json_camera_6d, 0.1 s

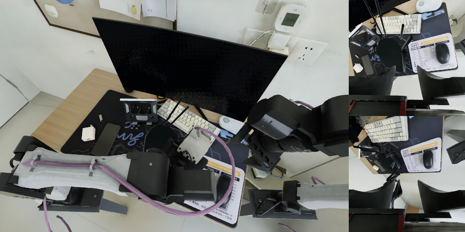R 183 98 474, -20 21 96, 68 74 -2, 70. L 16 142 524, 29 -19 94, 83 55 -14, 64. Camera 719, -1 -54 -84
{"right": {"position": [0.183, 0.098, 0.474], "rotation": [0.711, -0.643, 0.284, 0.675, 0.737, -0.021], "gripper": 0.070}, "left": {"position": [0.016, 0.142, 0.524], "rotation": [0.485, -0.816, -0.313, 0.826, 0.546, -0.143], "gripper": 0.064}}

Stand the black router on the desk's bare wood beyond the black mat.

{"right": {"position": [0.181, 0.095, 0.477], "rotation": [0.712, -0.650, 0.267, 0.677, 0.736, -0.015], "gripper": 0.070}, "left": {"position": [0.019, 0.139, 0.556], "rotation": [0.543, -0.787, -0.292, 0.800, 0.591, -0.107], "gripper": 0.064}}
